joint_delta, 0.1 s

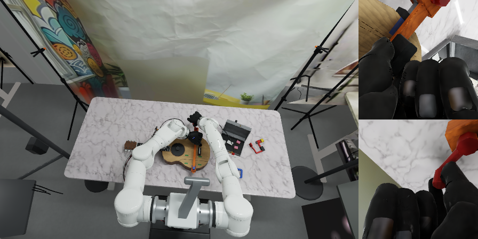R joints -41 -87 59 -41 -91 -31 16, 643 -44 106, -14 31 -94, -92 -40 0, 14, tips 25 -142 204, 32 -149 187, 12 -122 113, 25 -126 115, 25 -115 98. L joints 27 -84 -6 -37 113 -34 51, 516 -71 88, 15 2 -99, -3 -100 -3, 15, tips -8 153 187, 1 165 190, -9 130 109, -4 126 98, 9 126 85. Camera -80 13 1416, 50 3 -87, 7 -100 0

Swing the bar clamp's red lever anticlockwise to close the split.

R506499491508498476485486t500500500i500500500 L500500500502500500497485i500501500r500500500
